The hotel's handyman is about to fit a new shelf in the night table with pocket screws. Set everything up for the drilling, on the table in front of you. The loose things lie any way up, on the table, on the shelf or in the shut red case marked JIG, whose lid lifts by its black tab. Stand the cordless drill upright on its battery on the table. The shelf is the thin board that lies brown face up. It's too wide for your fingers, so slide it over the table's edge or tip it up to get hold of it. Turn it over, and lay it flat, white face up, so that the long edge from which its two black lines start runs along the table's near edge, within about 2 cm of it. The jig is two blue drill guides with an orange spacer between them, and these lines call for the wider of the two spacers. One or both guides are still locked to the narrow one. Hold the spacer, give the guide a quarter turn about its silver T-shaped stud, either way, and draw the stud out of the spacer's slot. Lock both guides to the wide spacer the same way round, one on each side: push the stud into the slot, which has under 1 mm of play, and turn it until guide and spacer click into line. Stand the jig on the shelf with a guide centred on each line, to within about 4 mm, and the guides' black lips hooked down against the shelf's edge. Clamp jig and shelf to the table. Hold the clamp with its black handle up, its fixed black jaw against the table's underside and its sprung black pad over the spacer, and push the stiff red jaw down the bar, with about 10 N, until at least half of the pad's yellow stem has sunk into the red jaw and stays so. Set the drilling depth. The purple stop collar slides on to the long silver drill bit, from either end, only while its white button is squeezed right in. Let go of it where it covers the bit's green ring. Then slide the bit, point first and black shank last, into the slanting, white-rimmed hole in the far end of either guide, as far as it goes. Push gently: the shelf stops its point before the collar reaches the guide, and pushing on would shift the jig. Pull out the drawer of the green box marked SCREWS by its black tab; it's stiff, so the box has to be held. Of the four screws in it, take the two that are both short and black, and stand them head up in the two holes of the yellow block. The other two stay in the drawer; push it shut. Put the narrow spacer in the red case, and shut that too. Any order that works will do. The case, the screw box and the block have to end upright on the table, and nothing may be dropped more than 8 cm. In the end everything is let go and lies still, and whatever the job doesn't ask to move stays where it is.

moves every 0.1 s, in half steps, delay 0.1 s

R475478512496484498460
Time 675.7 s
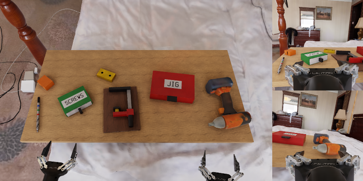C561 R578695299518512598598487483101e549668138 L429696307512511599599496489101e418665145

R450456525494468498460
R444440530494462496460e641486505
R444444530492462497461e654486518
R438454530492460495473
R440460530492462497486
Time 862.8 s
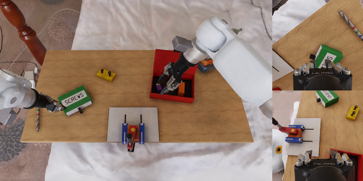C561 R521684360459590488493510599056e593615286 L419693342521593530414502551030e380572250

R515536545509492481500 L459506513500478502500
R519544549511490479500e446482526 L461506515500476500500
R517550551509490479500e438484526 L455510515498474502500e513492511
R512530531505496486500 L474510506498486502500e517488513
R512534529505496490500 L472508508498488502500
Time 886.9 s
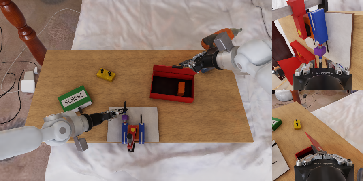C561 R542673378445571543562501578000e610588264 L483703342571550550435574518034e370613264

R482530447 L479480481
R486542445 L475478480
R489540451 L477482484
R489544457e523526482 L489488491
R489554461e523534486 L500496496
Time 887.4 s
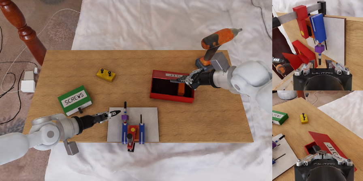C561 R540682367445571543562501579000e615591258 L478699338571549550436574518034e365613255

R487550463
R488550469
R492558474
R496550476
R497540484
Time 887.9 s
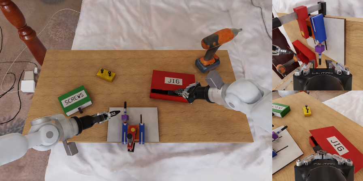C561 R539696359444572542562502579000e618597258 L478699338571549550436574518034e365613255

R495538492
R495536492e504524504
R498524496e504520502
R498506502
hold
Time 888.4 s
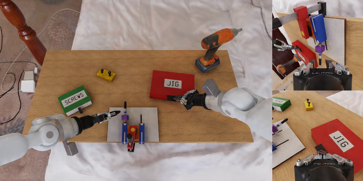C561 R538703358444572542561502579000e619600258 L478699338571549550435574519034e365613255

R500484502
R500470502
R496464502
R494470502
R494476500
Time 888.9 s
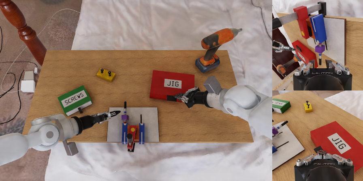C561 R539698359444572542562502579000e620599257 L478699338571549550435574519034e365613255

R496478500
R496480500
R496480500
R496480500
R494484500
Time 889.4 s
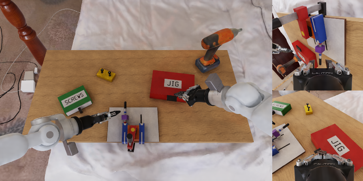C561 R539694359444572542562502579000e620598255 L478699338571549550435574519034e365613255

R496490500e506506494
R496494500e506508496
R496498500
R496498500
hold
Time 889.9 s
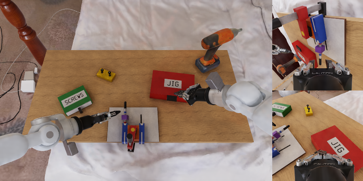C561 R538693359444571542562502579000e621598253 L478699338571549550435574519034e364613253

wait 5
R513458487502500500540 L489474493500500500517
R526414476502500500540 L477450486500500500517
R521434489502502500539 L479450489502500500511
R506478500502500500520 L487468493
R500502498500500500508 L491480493
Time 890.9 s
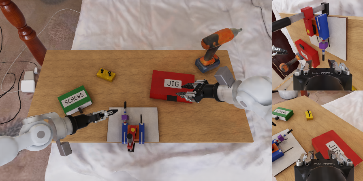C561 R541682356444571543562501579048e624596247 L475691336571550550435573519050e361613246

L492484497
L494486496
L494486496
L494486496
L494486496
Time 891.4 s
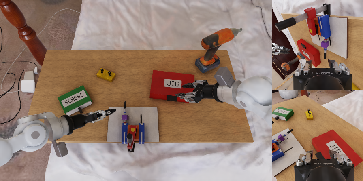C561 R542682356444571543562501579050e624596247 L473688335571550549435573519050e360614241

L496490498
L498494500
hold
hold
hold
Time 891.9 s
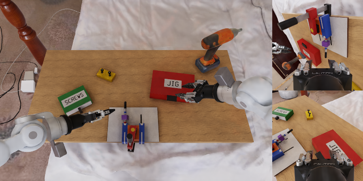C561 R542682356444571543562501579050e624596247 L473687334571550550435573519050e359614240

hold
hold
hold
hold
hold
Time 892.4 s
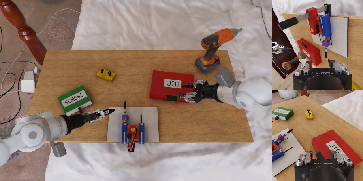C561 R542682356444571543562501579050e624596247 L473687334571550550435574519050e359614240

hold
hold
hold
hold
hold
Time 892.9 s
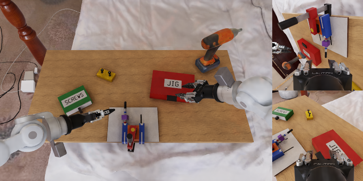C561 R542682356444571543562501579050e624596247 L473687334571550550435574519050e359614240

done
